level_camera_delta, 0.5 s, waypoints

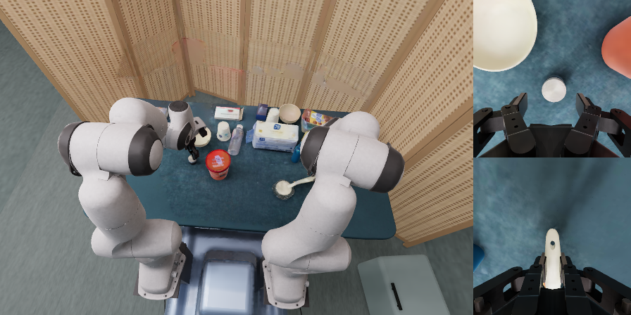R 387 1074 523, -32 94 -10, 30 0 -95, 15. L -196 1046 635, 0 100 0, 60 0 -80, 62. Camera 1131, 2 86 50, 100 -2 0

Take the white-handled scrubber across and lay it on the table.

R501509501501499500485 L500503499500501499500
